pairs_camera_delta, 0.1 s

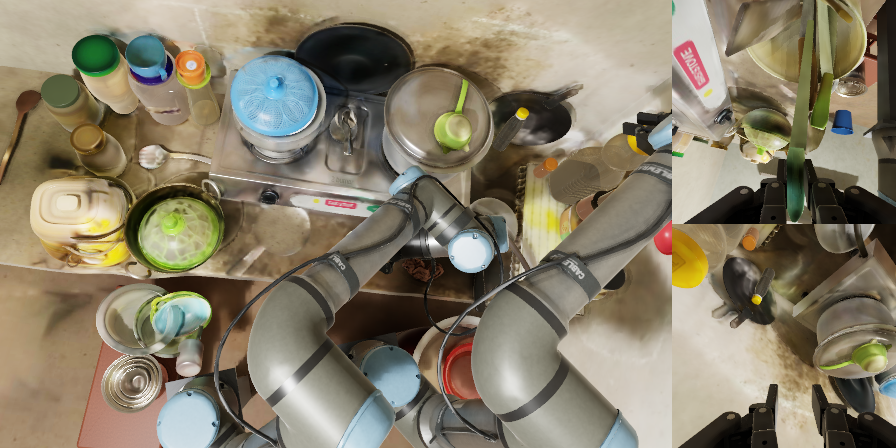R 540 -180 849, -42 -36 83, -83 53 -19, 33. L 35 49 1042, -91 11 39, 9 99 -6, 17. Camera 1203, 11 -27 -96

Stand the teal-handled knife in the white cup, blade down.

R: position x=+0 y=+0 z=+0 grip=-1 | L: position x=+2 y=+2 z=+8 grip=-17
